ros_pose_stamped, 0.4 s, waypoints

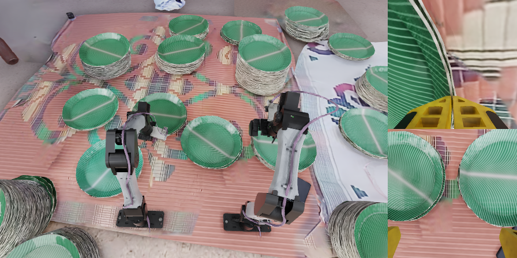R 285 -279 299, 46 1 -89, -3 -100 -2, 94. L 410 239 44, 25 -4 -97, -95 16 -26, 1. Camera -185 -5 982, 57 2 -82, 3 -100 0
right_pose: {position: {x: 0.2848, y: -0.2786, z: 0.2991}, orientation: {x: -0.972, y: 0.015, z: -0.235, w: 0.008}}
right_gripper: {position: 0.0943}
left_pose: {position: {x: 0.4100, y: 0.2394, z: 0.0445}, orientation: {x: -0.639, y: 0.758, z: -0.097, w: 0.084}}
left_gripper: {position: 0.0012}

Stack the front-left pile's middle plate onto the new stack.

right_pose: {position: {x: 0.2847, y: -0.2785, z: 0.2991}, orientation: {x: -0.972, y: 0.015, z: -0.235, w: 0.008}}
right_gripper: {position: 0.0944}
left_pose: {position: {x: 0.4096, y: 0.2394, z: 0.0660}, orientation: {x: -0.637, y: 0.759, z: -0.101, w: 0.085}}
left_gripper: {position: 0.0000}
